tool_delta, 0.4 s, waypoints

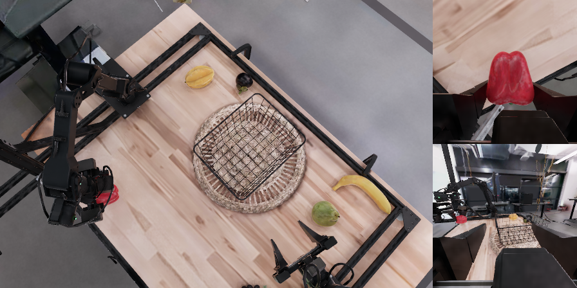R 177 972 54, -54 -4 84, 84 1 54, 80. L -356 1089 172, 10 99 -2, 22 -5 -97, 64. Camera 1179, -1 96 29, 100 1 0

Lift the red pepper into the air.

R500500500500500500500 L577523470473539523459
